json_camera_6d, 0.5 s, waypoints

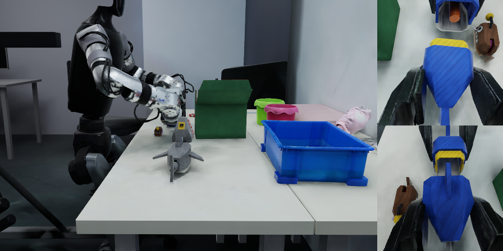R -54 -9 1144, -1 33 95, 100 2 1, 41. L -47 -18 1221, 2 77 -64, -100 -2 -5, 41. Camera 272, 0 -98 -20
{"right": {"position": [-0.054, -0.009, 1.144], "rotation": [0.019, -0.945, 0.327, 1.000, 0.022, 0.006], "gripper": 0.041}, "left": {"position": [-0.047, -0.018, 1.221], "rotation": [0.052, -0.638, -0.768, -0.998, -0.019, -0.052], "gripper": 0.041}}

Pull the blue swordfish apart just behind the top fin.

{"right": {"position": [-0.052, -0.026, 1.116], "rotation": [0.007, -1.000, -0.010, 0.999, 0.007, 0.045], "gripper": 0.028}, "left": {"position": [-0.047, -0.019, 1.229], "rotation": [0.086, -0.611, -0.787, -0.996, -0.022, -0.091], "gripper": 0.055}}
